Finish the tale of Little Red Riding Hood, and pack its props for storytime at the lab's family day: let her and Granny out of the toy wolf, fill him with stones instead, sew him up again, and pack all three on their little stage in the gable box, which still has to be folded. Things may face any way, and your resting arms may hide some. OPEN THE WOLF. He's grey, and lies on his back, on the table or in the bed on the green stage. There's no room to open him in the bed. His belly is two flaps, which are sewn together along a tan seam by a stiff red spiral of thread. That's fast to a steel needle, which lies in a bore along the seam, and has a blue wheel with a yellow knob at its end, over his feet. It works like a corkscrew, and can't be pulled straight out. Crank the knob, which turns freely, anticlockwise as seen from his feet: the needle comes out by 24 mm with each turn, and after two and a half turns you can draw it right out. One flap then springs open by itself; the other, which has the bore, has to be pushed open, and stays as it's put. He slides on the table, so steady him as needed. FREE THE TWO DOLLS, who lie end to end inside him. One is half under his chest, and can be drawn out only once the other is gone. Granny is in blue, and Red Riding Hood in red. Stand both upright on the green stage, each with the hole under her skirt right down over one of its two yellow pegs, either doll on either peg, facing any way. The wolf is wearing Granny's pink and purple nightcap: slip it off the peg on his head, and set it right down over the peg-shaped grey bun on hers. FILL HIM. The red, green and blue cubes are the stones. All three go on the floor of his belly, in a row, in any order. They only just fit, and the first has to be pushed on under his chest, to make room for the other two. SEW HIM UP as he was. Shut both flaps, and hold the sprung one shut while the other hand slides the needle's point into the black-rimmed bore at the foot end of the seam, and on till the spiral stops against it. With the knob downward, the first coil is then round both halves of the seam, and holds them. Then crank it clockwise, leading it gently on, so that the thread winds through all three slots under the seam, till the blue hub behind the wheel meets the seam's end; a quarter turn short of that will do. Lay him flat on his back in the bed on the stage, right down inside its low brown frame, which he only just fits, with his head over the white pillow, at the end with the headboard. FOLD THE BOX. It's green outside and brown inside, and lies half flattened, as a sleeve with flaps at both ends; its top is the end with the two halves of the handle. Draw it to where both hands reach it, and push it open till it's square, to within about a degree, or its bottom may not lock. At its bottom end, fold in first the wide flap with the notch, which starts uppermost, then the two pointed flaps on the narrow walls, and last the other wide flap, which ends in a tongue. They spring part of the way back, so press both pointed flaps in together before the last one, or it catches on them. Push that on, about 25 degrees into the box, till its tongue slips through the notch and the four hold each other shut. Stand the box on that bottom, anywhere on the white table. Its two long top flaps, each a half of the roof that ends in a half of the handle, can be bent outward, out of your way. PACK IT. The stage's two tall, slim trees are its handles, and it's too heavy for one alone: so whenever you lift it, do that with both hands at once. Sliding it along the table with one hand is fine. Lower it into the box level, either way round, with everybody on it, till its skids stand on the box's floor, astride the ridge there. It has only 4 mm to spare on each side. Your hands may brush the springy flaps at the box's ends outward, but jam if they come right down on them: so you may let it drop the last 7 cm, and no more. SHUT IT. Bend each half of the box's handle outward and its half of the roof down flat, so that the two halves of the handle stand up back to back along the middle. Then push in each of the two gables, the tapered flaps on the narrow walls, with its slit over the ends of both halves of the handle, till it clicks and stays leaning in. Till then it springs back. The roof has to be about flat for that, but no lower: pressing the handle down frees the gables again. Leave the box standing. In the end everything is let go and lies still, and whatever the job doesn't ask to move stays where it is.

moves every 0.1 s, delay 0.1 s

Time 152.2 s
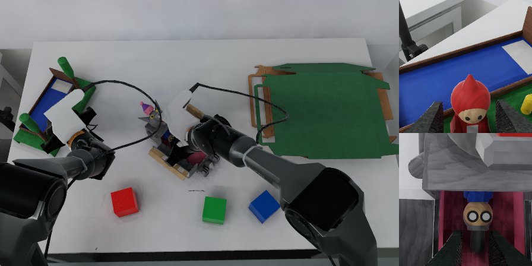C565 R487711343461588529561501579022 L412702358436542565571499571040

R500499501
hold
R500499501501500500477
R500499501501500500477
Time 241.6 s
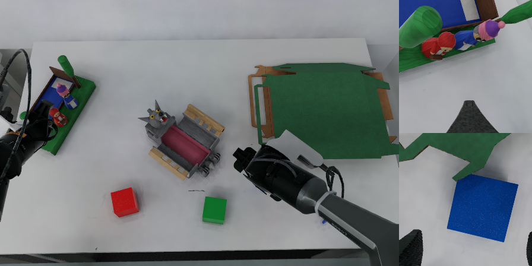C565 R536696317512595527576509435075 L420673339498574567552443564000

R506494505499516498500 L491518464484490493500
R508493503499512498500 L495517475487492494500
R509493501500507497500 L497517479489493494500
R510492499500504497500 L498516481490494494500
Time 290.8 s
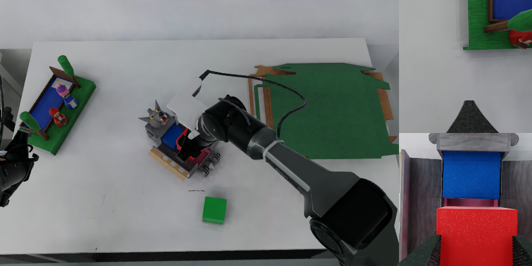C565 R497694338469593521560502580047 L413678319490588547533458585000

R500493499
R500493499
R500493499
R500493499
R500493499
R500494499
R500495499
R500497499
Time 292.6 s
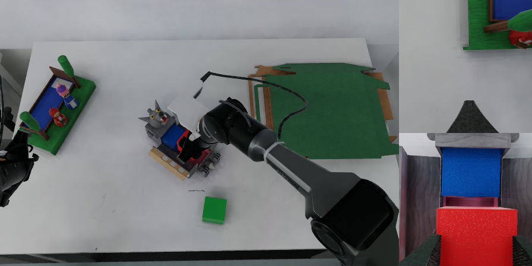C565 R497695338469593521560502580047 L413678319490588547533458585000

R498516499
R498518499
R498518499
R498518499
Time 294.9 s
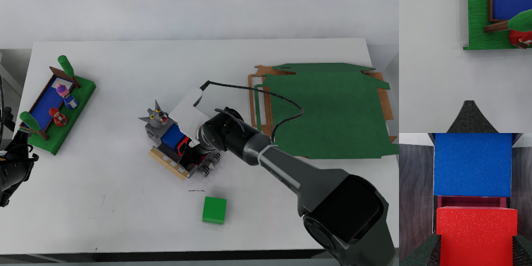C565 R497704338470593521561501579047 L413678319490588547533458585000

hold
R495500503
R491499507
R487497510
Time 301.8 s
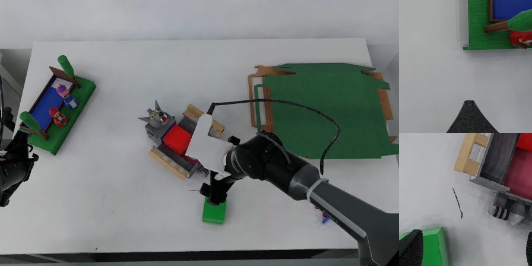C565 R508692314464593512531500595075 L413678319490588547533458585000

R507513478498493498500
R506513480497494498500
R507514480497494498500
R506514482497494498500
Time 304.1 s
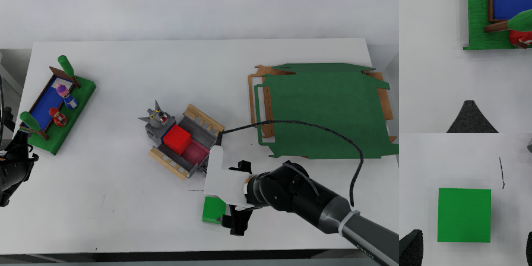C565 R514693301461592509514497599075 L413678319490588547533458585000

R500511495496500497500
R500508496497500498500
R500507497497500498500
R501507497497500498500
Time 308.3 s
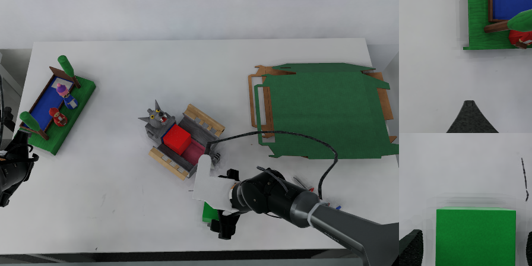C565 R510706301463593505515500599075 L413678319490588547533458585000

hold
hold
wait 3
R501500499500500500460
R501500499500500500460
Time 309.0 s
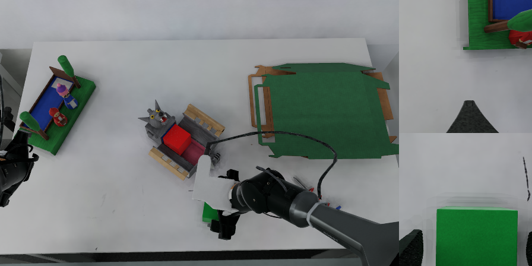C565 R510706301464593505515501599068 L413678319490588547533458585000

R501500499500500500460
R500500500500500501460
R500500500500500501460
R500500500500500500460
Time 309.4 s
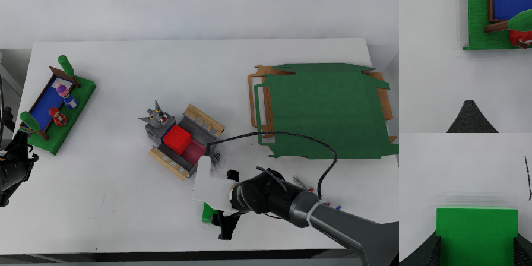C565 R510707300464593504515501599046 L413678319490588547533458585000

hold
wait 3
R500484501
R499469501
R495452511501504502490
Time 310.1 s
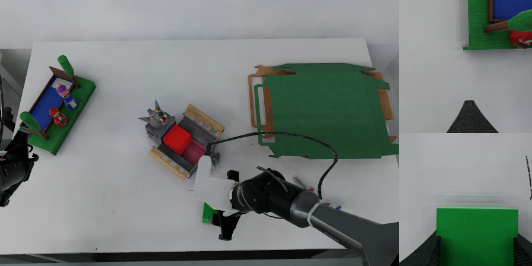C565 R510705300464593504515502599046 L413678319490588547533458585000

R491442522502508503490
R486444540503515503490
R484450553503520503490
R485463554502521502490
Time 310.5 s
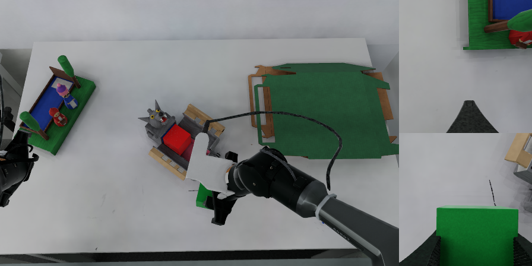C565 R506689308463592509524501597046 L413678319490588547533458585000

R488474549502520502490
R489479545502518502490
R493483531502512502490
R493488533503512502490
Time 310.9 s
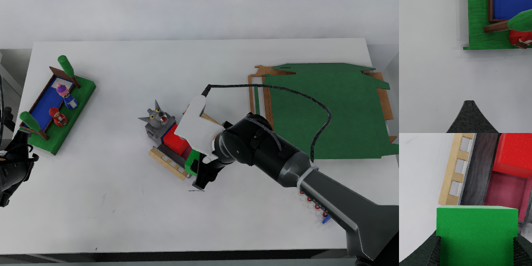C565 R502683322465592516544501590046 L413678319490588547533458585000

R492491534503513502490
R491492537504514502490
R492491533504512502490
R496494523504507502490
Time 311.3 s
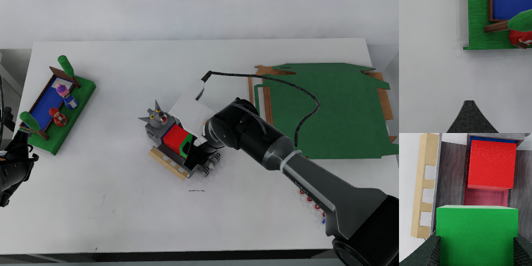C565 R499685331468593520556501583046 L413678319490588547533458585000

R498497515505504503490
R499497511505502503490
R498496511506502503490
R498496511505502503490
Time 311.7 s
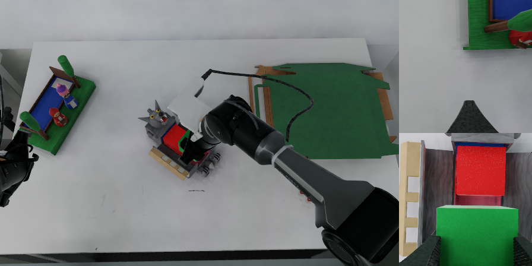C565 R498688334470593520559502581046 L413678319490588547533458585000

R499495510505502503490
R499495510505501503490
R499495510505501503490
R498493510506501503490
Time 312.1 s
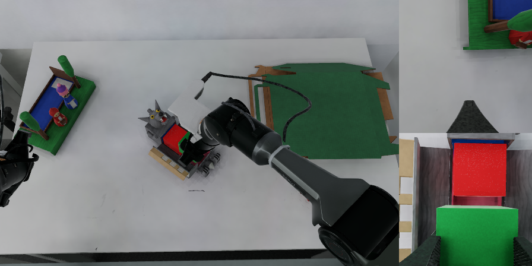C565 R498691335470593520560502580046 L413678319490588547533458585000

R498490509506501503490
R498487508506501503490
R498486508505500503490
R498486508505500503490
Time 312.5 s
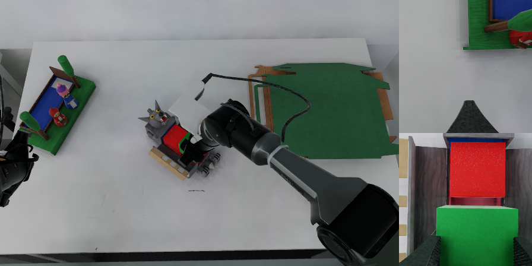C565 R498693335470593521561501579046 L413678319490588547533458585000

R498486507506500503490
R498485507506500503490
R498485507505500503490
R498485508506500503490
R498485508506500503490
R498485508506500503490
R498484507506500503490
R498485507505500503490
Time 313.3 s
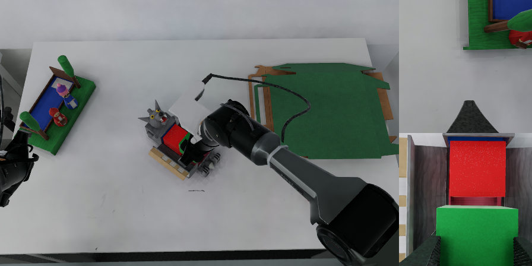C565 R498693335471593521561501579046 L413678319490588547533458585000

R498486506505500503490
R499486506504500503490
R499486506504500503490
R499486505504500503490
R499486505504500503490
R498486505504500503490
R499486505504500503490
R498486505504500503490
R498486505504500503490
R498486505504500503490
R498486505504500503490
R499486505504500503490
R499488505504500503490
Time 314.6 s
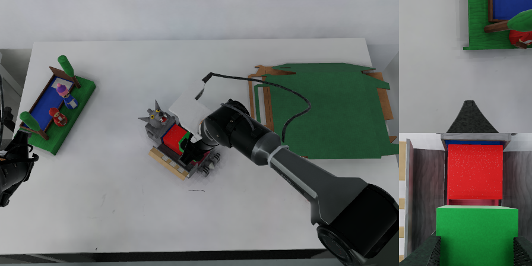C565 R498692336470593522561501579046 L413678319490588547533458585000

R499490503503500502490
R499493501
R499493501
R499493501
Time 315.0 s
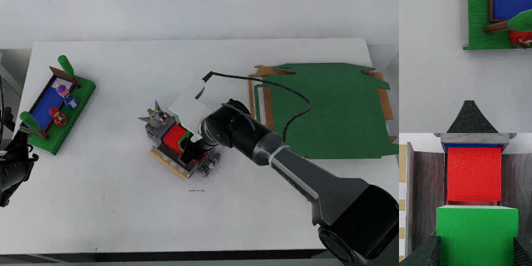C565 R498692336470593523561501579046 L413678319490588547533458585000

R498492502
R498492502
R498492502
R498492502
R498492502
R498492502
R498492502
R498493502
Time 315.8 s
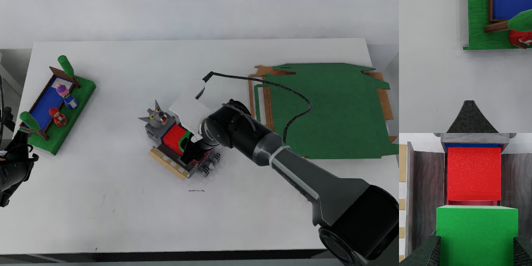C565 R498692336469592523561500579046 L413678319490588547533458585000

R499496501
R499498501
R499498501
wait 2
R500504500499500499490
R501509500498500498490
R501513500498500498490
R501517500
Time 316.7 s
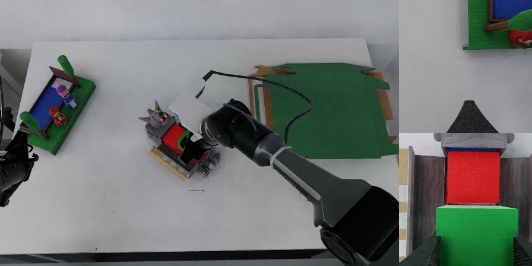C565 R498691336469592524561500579046 L413678319490588547533458585000

R501519500
R501520500
R500517500
R500515500
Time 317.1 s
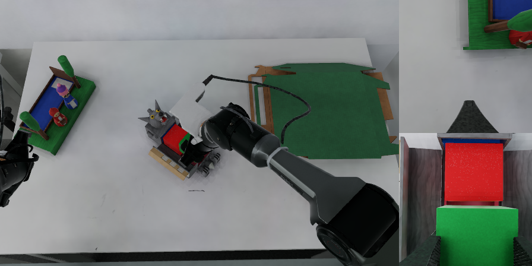C565 R498696336470592523561500579046 L413678319490588547533458585000

R500514500
R500513499
R500514499
R500515499
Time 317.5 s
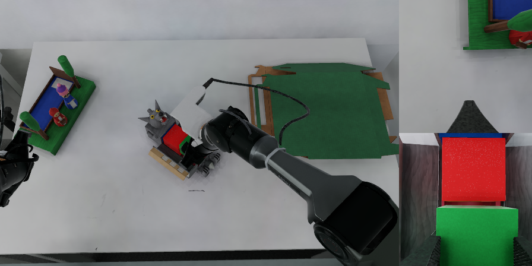C565 R498699336470592523561500579046 L413678319490588547533458585000

R500515499498500499490
R500514499
R499514499
R500514499
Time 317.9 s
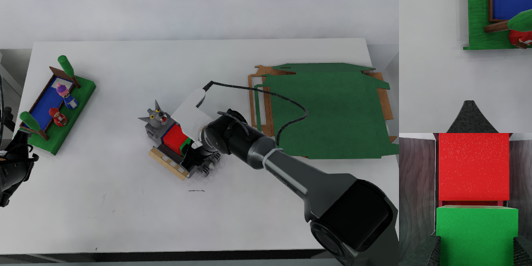C565 R498702336470593523561500579046 L413678319490588547533458585000

R500512499
R500508498
R500506498
R500505498
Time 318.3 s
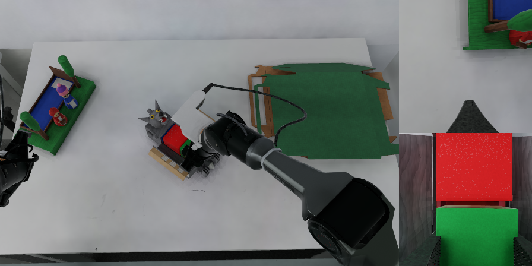C565 R498704336470593523562500579046 L413678319490588547533458585000

R500505498
R500505498
R500505498
R500504498
R500503499
hold
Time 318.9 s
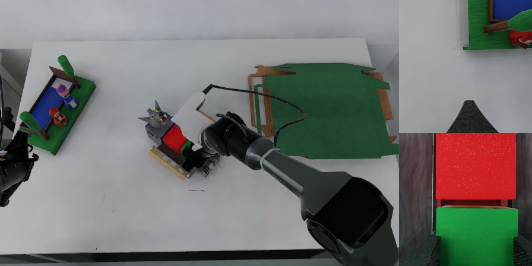C565 R498705336471593522561500579046 L413678319490588547533458585000

hold
R500500500500501500515
R500500500500501500515
R500500500500501500512
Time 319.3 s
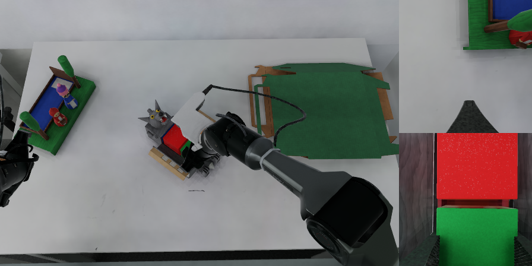C565 R498705336471593522561500579053 L413678319490588547533458585000

hold
hold
hold
hold
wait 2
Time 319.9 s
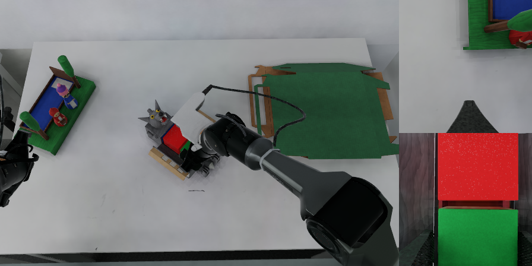C565 R498705336470593522561501579060 L413678319490588547533458585000

hold
R503493498 L515504500500506500500
R505486496 L529509500500513500500
R507482495 L534510499500515500500
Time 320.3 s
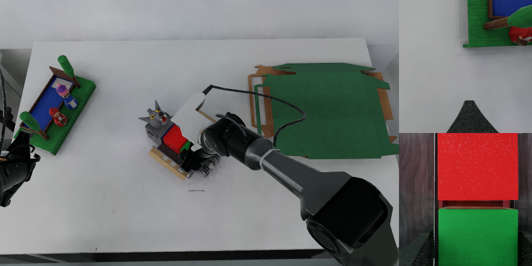C565 R498704336470593522562501579060 L415679319492588546536459584000

R509473493 L537509500501516500500
R511466492 L540509500501517500500
R511466493 L538508500501516500500
R507462505501500501460 L538508500502517500500
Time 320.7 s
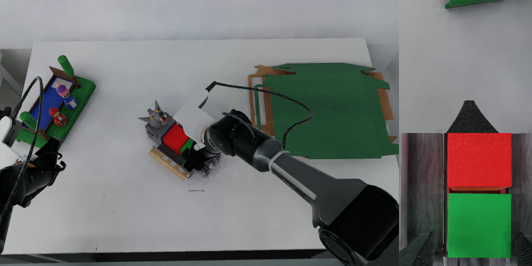C565 R500697333470593522562501579060 L427683318501589546551460576000

R503459515503500502460 L540509500502517500500
R502462519504500502464 L537508501502516500500
R501470527504500502474 L537508500502516500500
R501478535504499502485 L537510500501516500500
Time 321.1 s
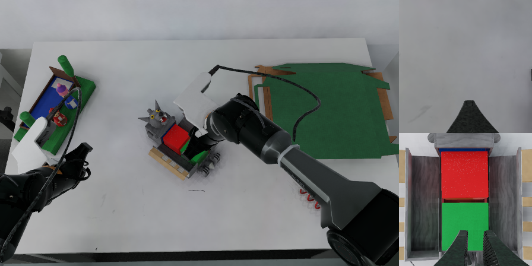C565 R500685338468591525562500578007 L440685318510588546565459564000

R501485539504499502500 L537511500500516500500
R505496540 L538511500500516500500
R507503540 L539510500501516500500
R509505537500499499500 L537509500501516500500
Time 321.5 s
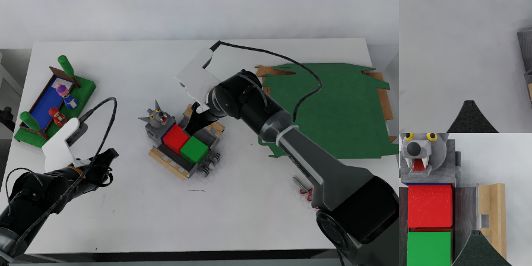C565 R501682350467590529562498578000 L452689318518588544576459551000

R507502525 L525506500501511500500
R507504516499499499500 L521505500501509500500
R507506511498498499500 L519504501501508499500
R508507510497499499500 L519503501501508499500
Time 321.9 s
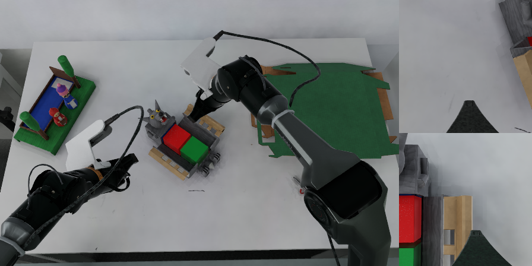C565 R503686359469591528562497578000 L461692317523588540582460541000

R508506508 L517501501501507499500
R506503506498499500500 L515500502502506499500
R504500505 L513498502502505499500
R504499505 L512498502502505499500
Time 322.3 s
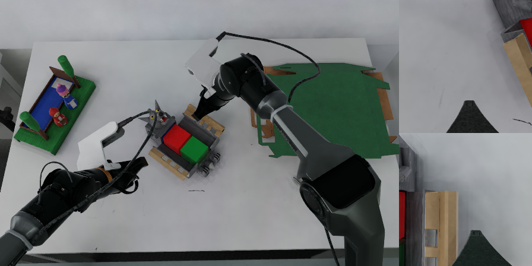C565 R505691361470592525562498579000 L465694317526589538585460535000

R504499505499499501500 L512498502502504499500
R504498505499499500500 L512498502502504499500
R504498505 L511497503502504499500
R503496502 L508496503502503499500
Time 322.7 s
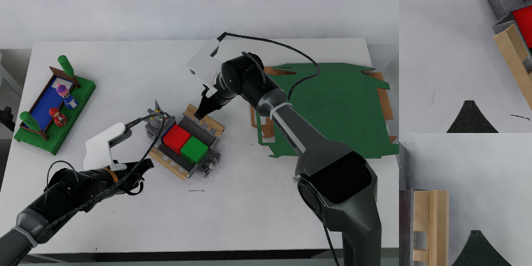C565 R506694363471593524561499579000 L468695317528589537586460532000

R502493501 L506495503
R501492501 L504495502
R501492501 L504495502
R502492500 L504496502
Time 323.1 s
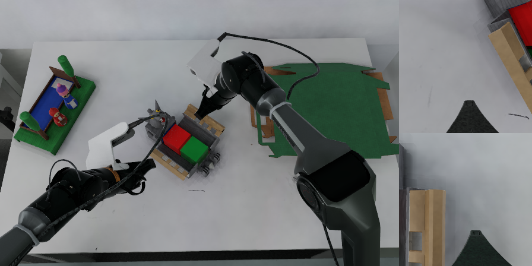C565 R507694363471593523561499579000 L469695317528589537587460530000

R502491500 L504495502
R502491500 L504495502
R502491500 L503495502
R501491500 L503496502
R501491500 L503496502
R501491500 L503495502
R501491500 L503496502
R501491500 L503496502
R501492500 L503496502
R501493500 L503495502
R500495500 L503495502
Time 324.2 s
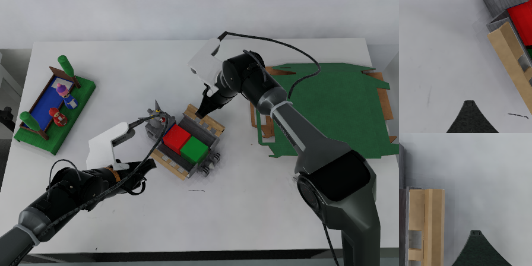C565 R507694363471593523561499579000 L469695317528589537587460530000

R500496500 L503496501
R500497500 L503496501
R500497500 L503496501
R500497500 L502496502
R500497500 L502496502
R500497500 L502496502
R500497500 L502496501
R500497500 L502497501
L502497501
